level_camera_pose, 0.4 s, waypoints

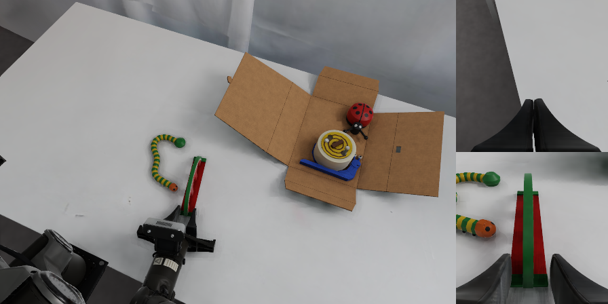R -95 711 246, 18 36 91, 98 0 -19, 30. L -501 580 255, -51 76 40, 63 1 78, 0. Camera 732, 0 87 49, 100 0 0
R476678311518536591598500481030 L375645314449576540563501578000

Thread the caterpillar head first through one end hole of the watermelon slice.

R476678311517536592598498482000
